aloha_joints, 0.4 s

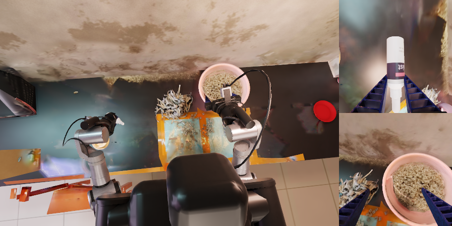R joints -10 -8 -7 -137 -14 86 -93, 437 -227 215, 80 11 -59, 14 -99 1, 103. L joints -10 20 16 -114 31 93 24, 388 306 90, 44 -9 -90, 82 -37 44, 31. Camera 141 39 1121, 24 -3 -97, -10 -99 0
[-0.167, 0.357, 0.283, -1.994, 0.532, 1.624, 0.410, 0.30, -0.167, -0.137, -0.122, -2.397, -0.250, 1.500, -1.627, 1.00]

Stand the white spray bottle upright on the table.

[-0.225, 0.416, 0.527, -1.769, 0.794, 1.613, 0.260, 0.00, -0.167, -0.137, -0.122, -2.397, -0.250, 1.500, -1.627, 1.00]
